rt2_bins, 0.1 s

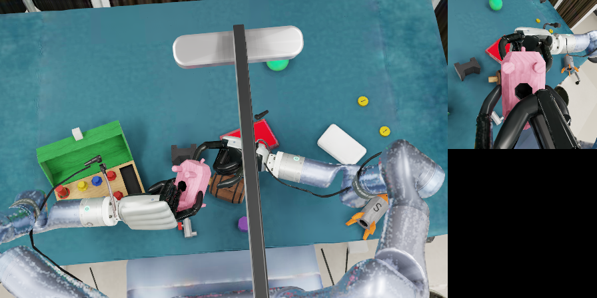R 307 25 221, -51 75 43, 79 60 -11, 71, tips -13 84 132, -24 141 147, -24 78 85, -39 80 71, -56 81 63. L 272 76 247, 38 -65 -66, -57 -72 40, 59, tips 36 84 130, 54 136 142, 40 78 77, 54 79 64, 69 81 54. Camera -60 29 1331, 35 -3 -94, -9 -100 0

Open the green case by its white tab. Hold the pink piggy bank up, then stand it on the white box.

0 126 129 127 128 135 131 59 128 128 128 128 128 128 128 128 128 128 128 128 128 128 128 128 128 128 126 121 127 221 128 128 128 128 128 128 128 128 128 128 128 128 128 128 128
